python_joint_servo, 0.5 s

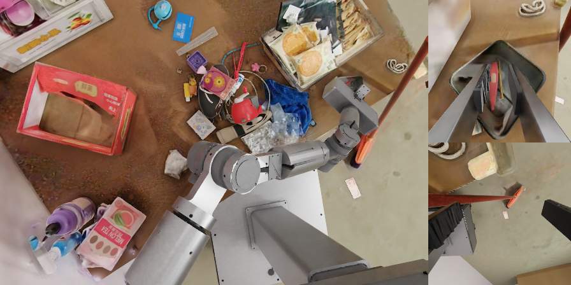R joints 121 -61 -71 -101 9 140 -9, 412 -525 82, -3 0 -100, 2 -100 -1, 96. L joints 17 114 46 -48 -53 34 -78, 436 -241 50, 45 -53 -72, -77 -64 0, 21. Camera 342 293 960, 0 -8 -100, -16 -98 8
right.servo_j([2.112, -1.062, -1.238, -1.769, 0.158, 2.452, -0.152])
right.gripper.move(0.096)
left.servo_j([0.292, 1.984, 0.795, -0.840, -0.918, 0.593, -1.368])
left.gripper.move(0.021)

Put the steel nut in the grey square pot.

left.servo_j([0.247, 1.948, 0.688, -0.948, -0.870, 0.684, -1.363])
left.gripper.move(0.020)
